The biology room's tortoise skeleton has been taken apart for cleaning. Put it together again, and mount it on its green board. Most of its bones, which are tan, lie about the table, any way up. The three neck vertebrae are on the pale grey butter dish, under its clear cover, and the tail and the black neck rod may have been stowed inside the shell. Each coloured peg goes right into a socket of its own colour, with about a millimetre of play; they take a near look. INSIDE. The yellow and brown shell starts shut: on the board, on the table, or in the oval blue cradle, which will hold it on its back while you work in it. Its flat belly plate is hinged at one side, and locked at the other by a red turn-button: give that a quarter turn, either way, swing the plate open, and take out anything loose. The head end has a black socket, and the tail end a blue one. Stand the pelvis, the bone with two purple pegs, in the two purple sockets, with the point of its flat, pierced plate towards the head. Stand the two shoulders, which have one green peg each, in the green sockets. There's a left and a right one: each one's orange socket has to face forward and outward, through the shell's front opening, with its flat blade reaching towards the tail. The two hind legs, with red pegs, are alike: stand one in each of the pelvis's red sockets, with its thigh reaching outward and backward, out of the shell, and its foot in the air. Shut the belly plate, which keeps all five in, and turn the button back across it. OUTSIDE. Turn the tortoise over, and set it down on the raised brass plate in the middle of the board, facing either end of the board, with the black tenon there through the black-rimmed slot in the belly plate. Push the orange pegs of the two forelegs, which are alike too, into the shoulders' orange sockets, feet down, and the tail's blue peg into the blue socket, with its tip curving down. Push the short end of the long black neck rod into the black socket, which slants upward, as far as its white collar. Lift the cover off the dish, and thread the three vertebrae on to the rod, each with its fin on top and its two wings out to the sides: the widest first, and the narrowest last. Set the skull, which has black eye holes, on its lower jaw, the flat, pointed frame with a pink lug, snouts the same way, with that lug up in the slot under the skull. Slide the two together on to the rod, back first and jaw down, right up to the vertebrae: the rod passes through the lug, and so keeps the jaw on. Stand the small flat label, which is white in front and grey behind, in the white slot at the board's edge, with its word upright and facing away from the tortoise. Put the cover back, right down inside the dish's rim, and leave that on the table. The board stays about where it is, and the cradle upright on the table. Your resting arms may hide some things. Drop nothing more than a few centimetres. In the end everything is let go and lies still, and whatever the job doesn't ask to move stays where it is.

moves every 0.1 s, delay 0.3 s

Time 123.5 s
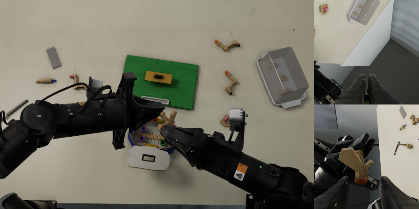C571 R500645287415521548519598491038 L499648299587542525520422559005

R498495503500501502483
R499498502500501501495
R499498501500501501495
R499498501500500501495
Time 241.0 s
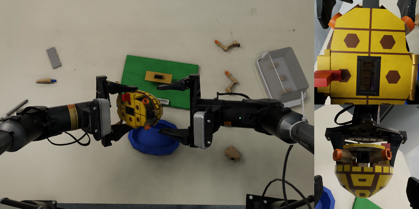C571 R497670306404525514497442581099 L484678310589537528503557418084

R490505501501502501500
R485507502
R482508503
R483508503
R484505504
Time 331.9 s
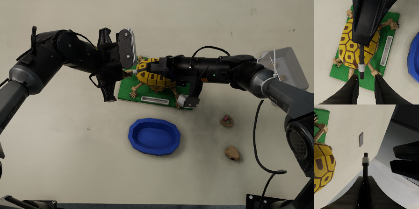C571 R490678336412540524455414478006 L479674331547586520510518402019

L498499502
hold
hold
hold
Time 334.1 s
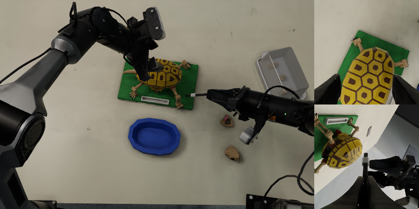C571 R527678320414535538452418468006 L497681344556582510522497402059

R495530524485509505495 L504505497
R491521515491505503495 L503503498
R492512508495502502495
R496507505497501501495
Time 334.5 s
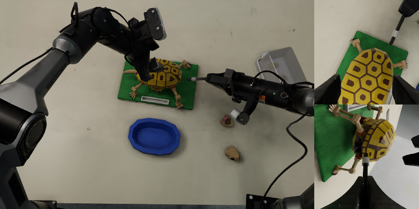C571 R529692335418539542457410501006 L498681343556582509522496402059

R499504503
R500503503
R500503503
R500503503
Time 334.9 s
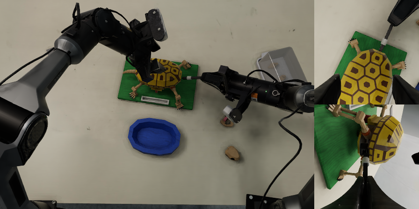C571 R526696337419540542459409506006 L499682343556582508521495402059

R500503502
hold
hold
hold
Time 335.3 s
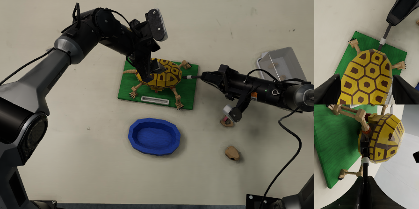C571 R526696338419540542459409507006 L499682343556582508521495402059

hold
R497501500
R494503500499499500495
R495502500
R497501500
hold
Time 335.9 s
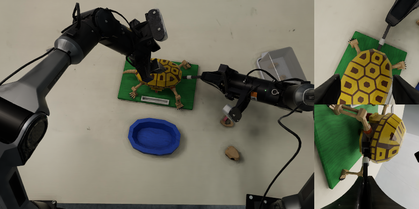C571 R526697338419540542459409508006 L499682343556582508521495402059

R499500501
R499501501
R498501501
R498501501
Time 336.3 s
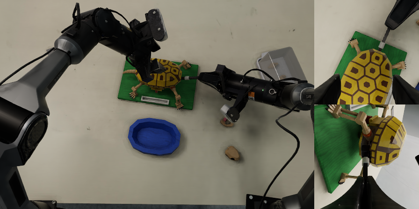C571 R525697338418541541459409508006 L499682343556582508521495402059

R497501501
R496501501
R496502501
R497501501
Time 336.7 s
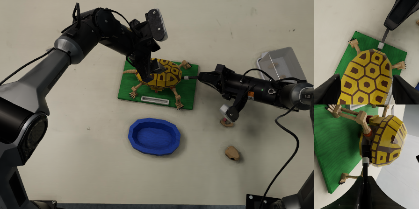C571 R525697339418541541459409509006 L499682343556582508521495402059

hold
hold
hold
hold
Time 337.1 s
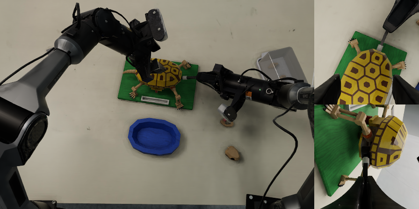C571 R523698339418541541459409509006 L499682343556582508521495402059

R499501500
R497501500
R496502500
R495502501
R495502500
R496502501
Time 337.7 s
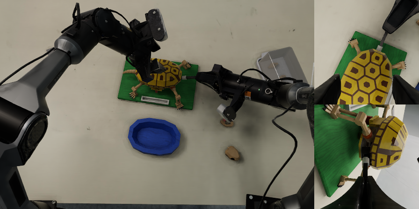C571 R523698339418541541459409508006 L499682343556582508521495402059

R498501500
hold
hold
hold
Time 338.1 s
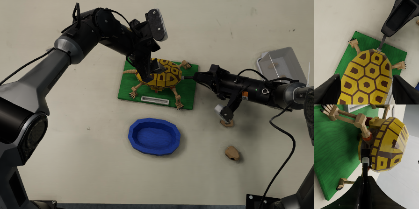C571 R521699339419541541459409508006 L499682343556582508521495402059

R499501500500499500514
R499501500500499500512
R499501499500500500509
hold
hold
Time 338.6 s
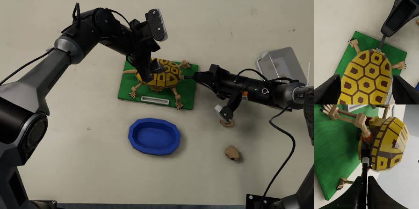C571 R521699339419541541459409508012 L499682343556582508521495402059

hold
R509496495
R517492491
R521489489
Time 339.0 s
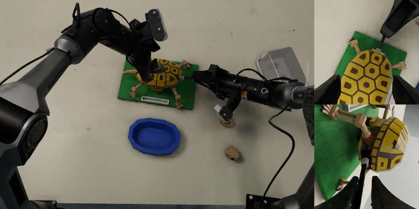C571 R521699339418541541459409508017 L499682343556582508521495402059

R521487488
R513489491
R506492494
R502494496
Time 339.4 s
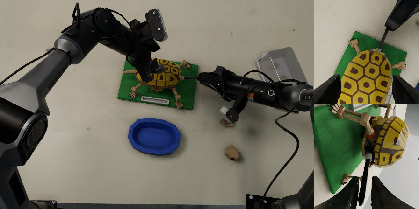C571 R526698337419542542458410508017 L499682343556582508521495402059

R501495497
R500495497
R500496498
R500498499
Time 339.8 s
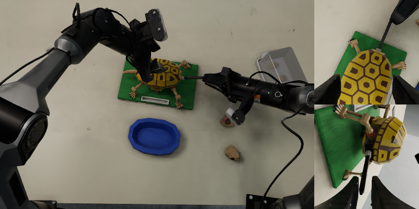C571 R528696336419541541458410508017 L499682343556582508521495402059

hold
hold
hold
R504500506499503499512
